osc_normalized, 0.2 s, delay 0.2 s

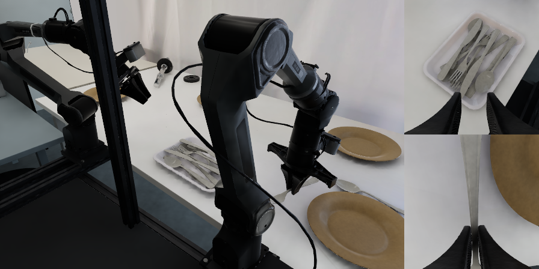R 195 -309 87, 3 3 -100, -19 -98 -3, 6. L 114 128 219, 39 -56 -74, -82 -57 0, 25. Camera -320 -487 510, 65 58 -49, 67 -74 0

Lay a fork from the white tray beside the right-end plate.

[-0.047, -0.111, 0.002, -0.020, -0.007, -0.224, 0.98, 0.000, 0.000, 0.000, 0.000, 0.000, 0.000, 0.51]
